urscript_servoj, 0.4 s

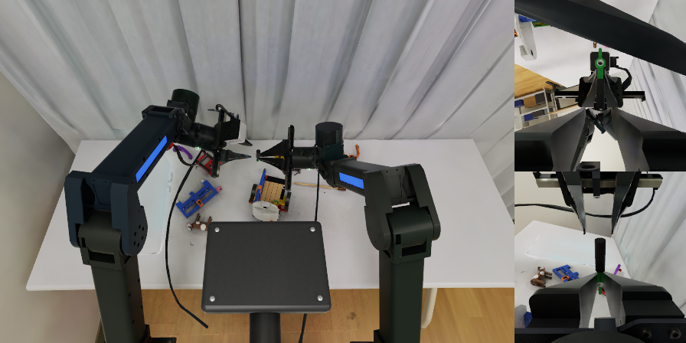R joints 10 131 79 22 -69 136, 464 9 202, 13 97 -21, 96 -7 27, 7. L joints -8 125 102 -48 57 85, 452 44 250, 8 -85 -51, 96 -7 27, 28. Camera 21 13 852, 52 1 -85, 2 -100 0
servoj([0.1832, 2.2927, 1.3743, 0.3820, -1.2011, 2.3719]) # right
rq_move(232) # right
servoj([-0.1465, 2.1760, 1.7776, -0.8324, 0.9976, 1.4822]) # left
rq_move(169) # left

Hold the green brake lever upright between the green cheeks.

rq_move(255) # right
servoj([-0.1814, 2.1854, 1.7570, -0.7535, 0.9847, 1.4247]) # left
rq_move(168) # left
